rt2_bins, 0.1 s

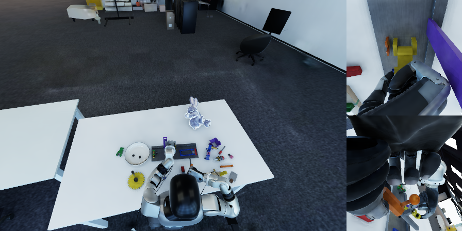R 206 -92 110, 71 5 -70, 5 -100 -3, 15, tips 8 -82 133, 7 -110 131, 13 -77 86, 27 -80 86, 39 -82 70. L 379 10 70, 3 -32 -95, 100 4 2, 35, tips 7 70 135, 3 118 134, 10 78 85, 25 81 82, 38 84 71. Camera -129 50 1011, 66 -4 -75, -4 -100 2

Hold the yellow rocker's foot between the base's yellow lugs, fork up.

0 128 128 128 128 128 128 255 128 128 128 128 128 128 128 128 128 128 128 128 128 128 128 128 128 128 128 128 128 255 128 128 128 128 128 128 128 128 128 128 128 128 128 128 128
